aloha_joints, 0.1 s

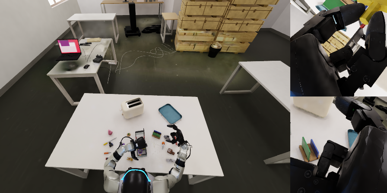R joints -16 -39 -24 4 24 26 38, 330 -207 240, 14 99 -3, 95 -12 29, 94, tips -3 28 131, -5 138 127, -40 44 61. L joints -29 25 -33 -13 57 -27 -35, 278 -5 86, 26 4 -96, -18 98 -1, 12, tips -1 -78 128, -1 -95 131, -41 -42 56. Camera -64 -54 1088, 67 3 -74, 4 -100 0
[-0.503, 0.429, -0.570, -0.230, 0.987, -0.475, -0.609, 0.13, -0.001, -0.078, 0.128, -0.001, -0.095, 0.131, -0.041, -0.042, 0.056, -0.274, -0.674, -0.422, 0.062, 0.425, 0.446, 0.658, 1.00, -0.003, 0.028, 0.131, -0.005, 0.138, 0.127, -0.040, 0.044, 0.061]

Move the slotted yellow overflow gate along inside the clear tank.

[-0.520, 0.430, -0.564, -0.231, 0.962, -0.477, -0.632, 0.00, -0.001, -0.078, 0.128, -0.001, -0.095, 0.131, -0.041, -0.042, 0.056, -0.274, -0.674, -0.422, 0.062, 0.425, 0.446, 0.658, 1.00, -0.003, 0.028, 0.131, -0.005, 0.138, 0.127, -0.040, 0.044, 0.061]
